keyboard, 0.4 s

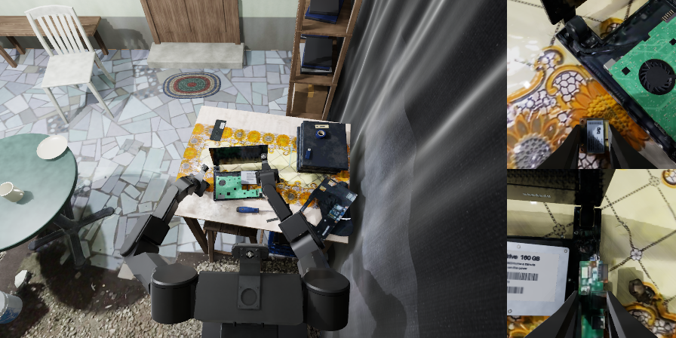R 48 1220 673, 4 87 50, 99 -11 10, 25. L -246 1252 654, 36 81 46, 78 0 -62, 25. Camera 1265, -1 86 51, 100 2 0

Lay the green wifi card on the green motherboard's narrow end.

R> a4 f9 x25 L> x6
